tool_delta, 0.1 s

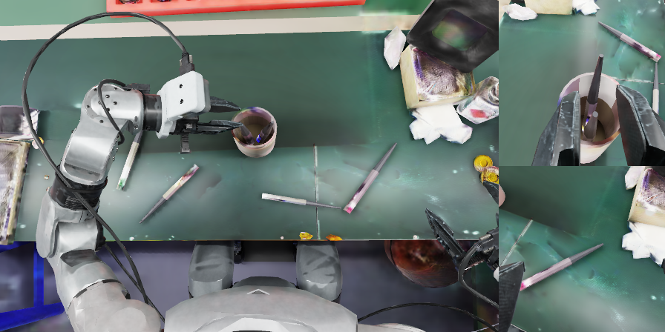R 267 510 10, -33 59 74, 91 0 41, 82. L -44 522 134, 89 45 6, 9 -6 -99, 19. Camera 701, -4 99 11, 100 4 0

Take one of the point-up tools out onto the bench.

L481499510502495500501
